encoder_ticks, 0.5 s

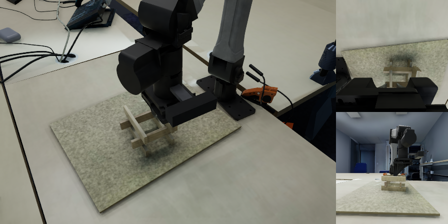R joints 19 85 60 -66 0 -71, 229 36 81, -2 0 -100, 100 0 -2, 29. Camera 428 440 496, -35 -64 -68, -87 49 -1
2266,3020,2735,1299,2047,1243,29

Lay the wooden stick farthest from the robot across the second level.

2210,2971,2891,1095,2047,1191,29
